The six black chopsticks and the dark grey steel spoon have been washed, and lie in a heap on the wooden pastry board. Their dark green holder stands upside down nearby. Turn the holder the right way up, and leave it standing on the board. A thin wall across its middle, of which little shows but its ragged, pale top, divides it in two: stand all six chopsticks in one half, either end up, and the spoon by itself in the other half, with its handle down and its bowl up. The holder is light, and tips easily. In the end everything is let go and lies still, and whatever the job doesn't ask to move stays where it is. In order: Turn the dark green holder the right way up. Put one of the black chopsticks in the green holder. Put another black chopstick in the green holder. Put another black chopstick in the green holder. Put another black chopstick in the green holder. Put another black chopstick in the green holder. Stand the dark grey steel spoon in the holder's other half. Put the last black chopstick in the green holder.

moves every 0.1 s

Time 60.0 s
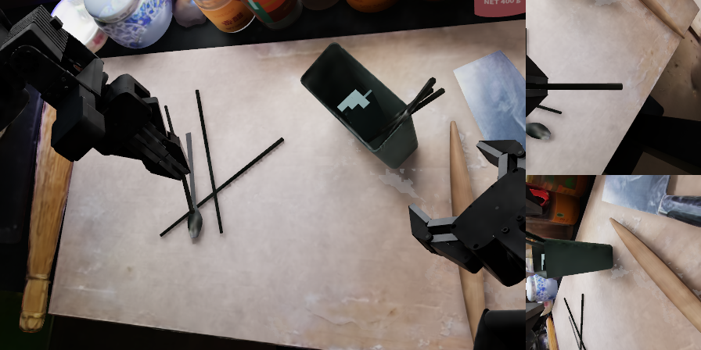C563 R489642287451564559423501436082e517603172 L411645299537583458418508443005e336580264

L529472504490488489495
L529473504491488489495
L530473503491487489495
L529473503492487489495e502508494
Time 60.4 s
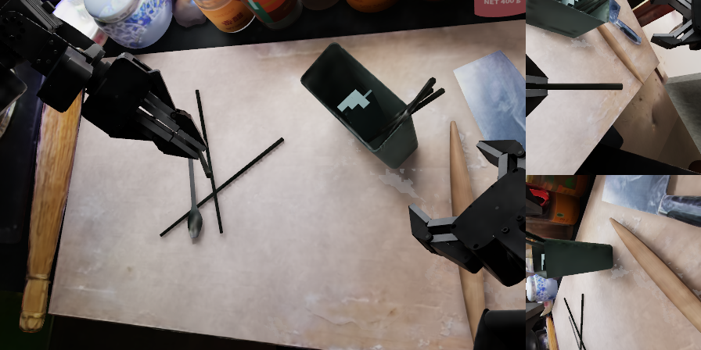C563 R489642287451564559423501436082e517603172 L423634301557570456432510428005e336582264

L528473502492488488495e502509493
L530472501492487486496
L529473502493487487495
L528473502494488487496
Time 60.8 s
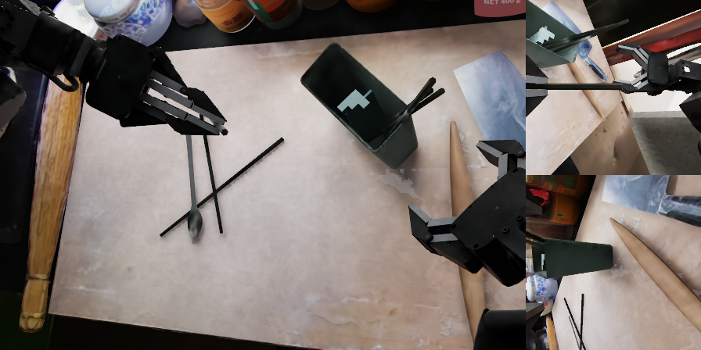C563 R489642287451564559423501436082e517603172 L436622302577552463450513415005e336584261

L528473502494488487496
L528473501494487486495
L528472501495487486496
L527473501496488486496
